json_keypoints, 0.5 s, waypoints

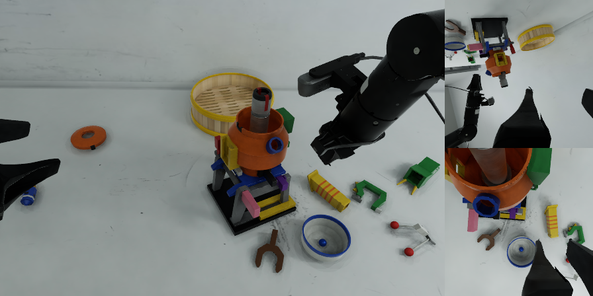R 378 -161 182, 32 11 -94, 51 -86 7, 35. L 285 235 263, 74 -57 -37, 67 70 26, 63. Camera 14 19 515, 74 -1 -67, 0 -100 1
{"right": {"points": [339.8, -174.0, 294.8, 364.2, -137.5, 179.9, 392.0, -184.5, 183.9]}, "left": {"points": [196.8, 303.3, 307.7, 312.7, 264.3, 273.9, 257.6, 206.5, 252.5]}}

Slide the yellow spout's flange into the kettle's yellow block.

{"right": {"points": [407.0, -216.7, 223.5, 408.5, -184.0, 104.7, 442.4, -228.6, 106.1]}, "left": {"points": [194.3, 302.0, 306.7, 310.2, 261.9, 274.0, 254.8, 204.1, 253.2]}}
